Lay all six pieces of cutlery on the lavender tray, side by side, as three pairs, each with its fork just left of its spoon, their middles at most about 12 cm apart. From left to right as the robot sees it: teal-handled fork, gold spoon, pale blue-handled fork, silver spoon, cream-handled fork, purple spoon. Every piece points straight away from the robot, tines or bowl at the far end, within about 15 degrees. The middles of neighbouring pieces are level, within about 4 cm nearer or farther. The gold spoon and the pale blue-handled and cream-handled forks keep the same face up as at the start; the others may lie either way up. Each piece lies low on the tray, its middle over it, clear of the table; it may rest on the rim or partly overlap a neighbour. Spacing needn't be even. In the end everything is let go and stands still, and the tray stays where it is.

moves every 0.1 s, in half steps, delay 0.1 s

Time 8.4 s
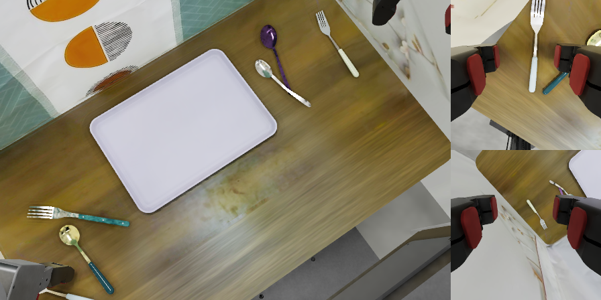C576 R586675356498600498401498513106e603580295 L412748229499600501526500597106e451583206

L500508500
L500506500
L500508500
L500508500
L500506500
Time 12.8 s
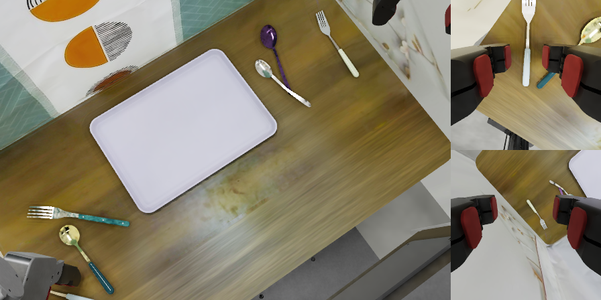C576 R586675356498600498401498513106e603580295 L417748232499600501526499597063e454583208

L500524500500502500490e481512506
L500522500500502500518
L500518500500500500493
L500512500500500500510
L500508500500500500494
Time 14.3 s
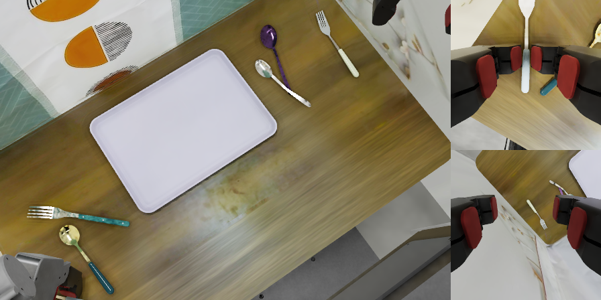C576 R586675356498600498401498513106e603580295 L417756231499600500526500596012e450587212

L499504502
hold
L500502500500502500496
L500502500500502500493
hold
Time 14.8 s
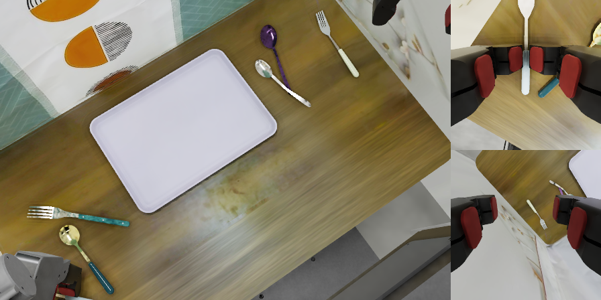C576 R586675356498600498401498513106e603580295 L417756232499600500526500597002e450587212

hold
L500486500
L500474500
L500460500
L500448500
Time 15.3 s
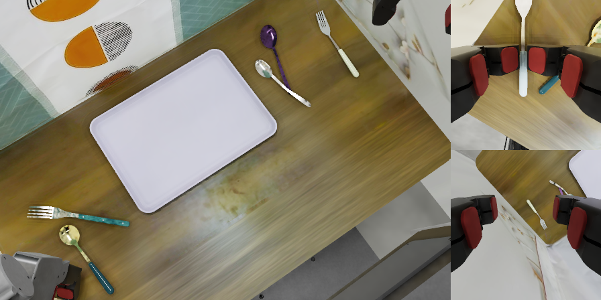C576 R586675356498600498401498513106e603580295 L418753232499600500526500597002e451585210

L499446502
L500450500e509474465
L499472502e501484477
L497494501
L500504500
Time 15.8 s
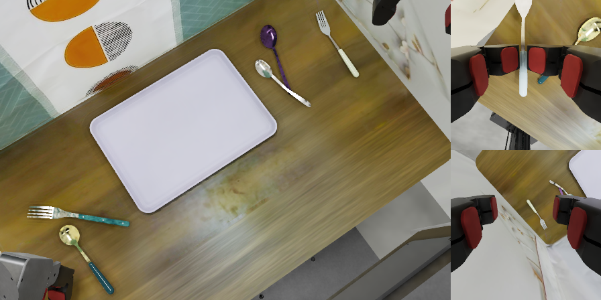C576 R586675356498600498401498513106e603580295 L417743231499600500527501596002e455580204

L500504500
L500500500
L500500500
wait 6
L510496517500504500498
L521492534502508501498
L538490558503514499498
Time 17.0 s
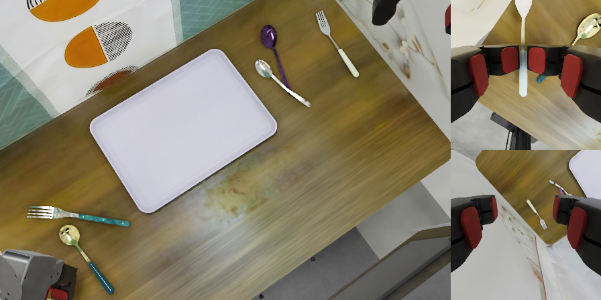C576 R586675356498600498401498513106e603580295 L419743233500600499529501596002e455580205

L552490579503518499498
L561494592503522499498
L563496592502524501498
L564496594503524502498e506514523
L564498594503522499498e491516523
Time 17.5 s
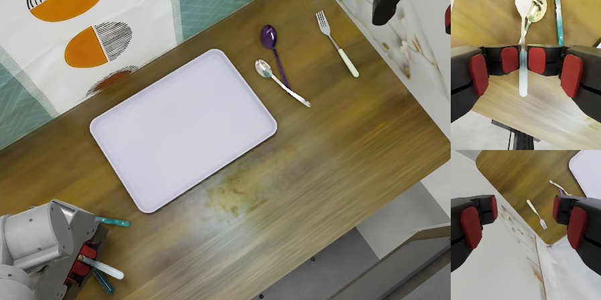C576 R586675356498600498401498513106e603580295 L433741256499600503546498589002e462583212

L560500597503524499498
L562506593503524502498
L565508590502522501498
L562508591503522499498e483542539
L562512593503524499498e476548542
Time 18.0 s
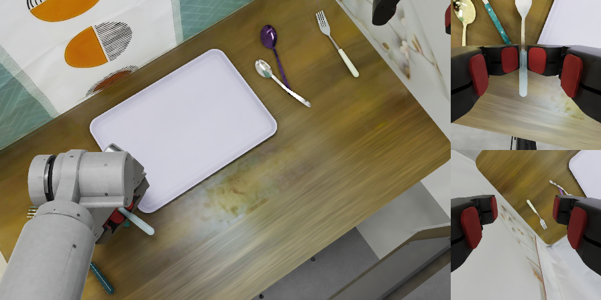C576 R586675356498600498401498513106e603580295 L450741282500600506563496577002e464590222

L562514593503524499498
L562516593502524501498
L563520592502524501498
L562522591503522499498
L558524588502522501498
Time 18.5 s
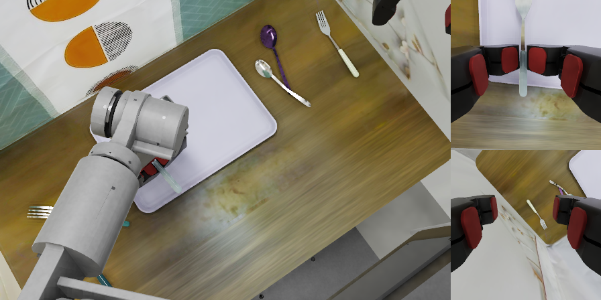C576 R586675356498600498401498513106e603580295 L467745307501600509579494561002e462608234

L546524568502518501498
L527524542502510501498
L512526518
L502534504
L498528499
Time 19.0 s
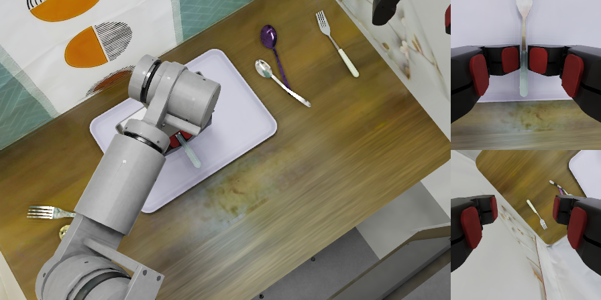C576 R586675356498600498401498513106e603580295 L476750321502599511585493552002e459633244

L500520500
L500508500500500500514
L500502500500500500508
L500498500500500500523
L500494500500500500523
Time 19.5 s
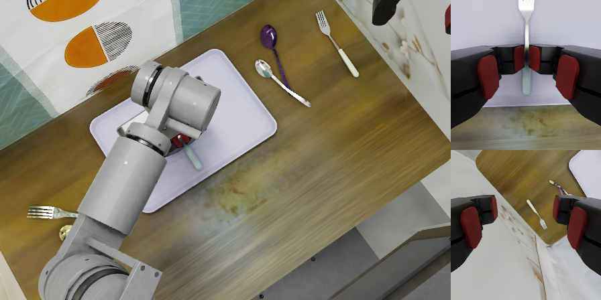C576 R586675356498600498401498513106e603580295 L476754321501599510585494552016e459636244

L500490500500500500519
L501488498500500500539
L501478498500500500517
L500468500500500500518
L500460500500500500527
